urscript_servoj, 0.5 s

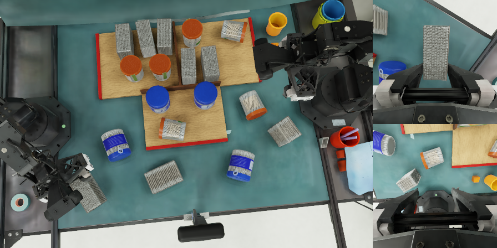R joints -1 -31 32 0 86 0, 6 -258 229, 1 7 -100, 100 -2 0, 66. L joints -54 -26 56 3 42 5, -192 316 95, -22 -20 -95, -49 87 -7, 45. Camera -236 12 930, 21 -1 -98, -10 -99 -1
servoj([-0.0262, -0.5423, 0.5503, -0.0038, 1.5005, -0.0034]) # right
rq_move(1) # right
servoj([-0.9388, -0.4451, 0.9798, 0.0592, 0.7333, 0.0886]) # left
rq_move(81) # left

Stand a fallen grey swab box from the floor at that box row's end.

rq_move(0) # right
servoj([-1.1267, -0.0570, 0.5175, 0.4135, 1.2754, 0.2326]) # left
rq_move(165) # left
